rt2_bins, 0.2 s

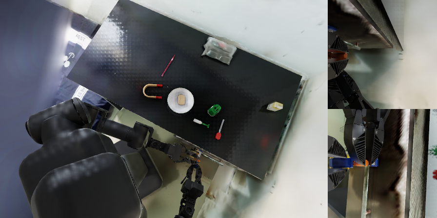R 316 -157 -110, 62 48 -62, 61 -79 1, 18. L 340 -125 -88, 63 -76 -16, -77 -64 -1, 10. Camera 228 19 808, 11 19 -98, 87 -49 0

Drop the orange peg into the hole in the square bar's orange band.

0 128 128 128 128 128 128 255 128 128 128 128 128 128 233
